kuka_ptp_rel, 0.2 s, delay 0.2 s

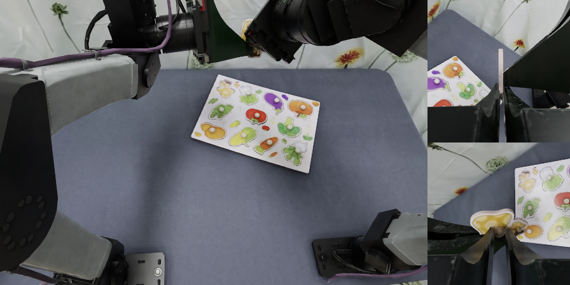R joints 43 83 85 -47 32 67, 330 -33 276, 80 2 -60, -36 -78 -51, 13. L joints -16 93 56 38 65 -35, 332 -17 254, 15 -99 0, -82 -12 56, 3. Camera -25 77 565, 48 -7 -88, -8 -100 4

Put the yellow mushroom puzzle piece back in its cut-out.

R: GRIP(0.0)
L: PTP_REL {A1 0.01, A2 -0.21, A3 -0.31, A4 -0.03, A5 -0.49, A6 0.19}
L: GRIP(18.7)
